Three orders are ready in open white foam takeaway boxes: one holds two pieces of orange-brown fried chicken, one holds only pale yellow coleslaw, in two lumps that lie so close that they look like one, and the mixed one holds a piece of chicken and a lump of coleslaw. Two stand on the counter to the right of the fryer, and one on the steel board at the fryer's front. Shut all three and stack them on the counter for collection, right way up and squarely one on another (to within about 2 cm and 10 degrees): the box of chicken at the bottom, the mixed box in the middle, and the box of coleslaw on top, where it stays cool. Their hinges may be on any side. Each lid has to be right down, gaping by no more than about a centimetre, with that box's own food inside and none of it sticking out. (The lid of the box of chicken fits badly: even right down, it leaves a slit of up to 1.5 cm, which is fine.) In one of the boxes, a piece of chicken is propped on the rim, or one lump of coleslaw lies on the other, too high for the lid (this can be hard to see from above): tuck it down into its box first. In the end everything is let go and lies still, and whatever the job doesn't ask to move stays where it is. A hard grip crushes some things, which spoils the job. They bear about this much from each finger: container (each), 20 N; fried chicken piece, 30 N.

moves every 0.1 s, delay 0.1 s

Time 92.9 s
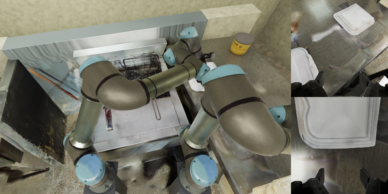C555 R665720323504598483597500525069 L584690409545587479460499408068

hold
L502511497
L506538492
L507572485
L505594478
L500590475
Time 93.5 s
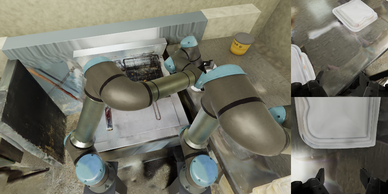C555 R665720323504598483597500525069 L586705406546587480460500408068

L498564480
L497532489
L499510497
L499503499
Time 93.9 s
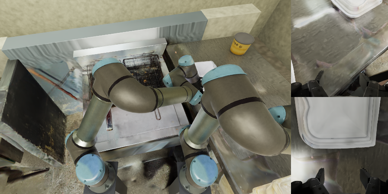C555 R665720323504598483597500525069 L586725400546587480460500408068

hold
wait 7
R500506500
R500512501
R500517501
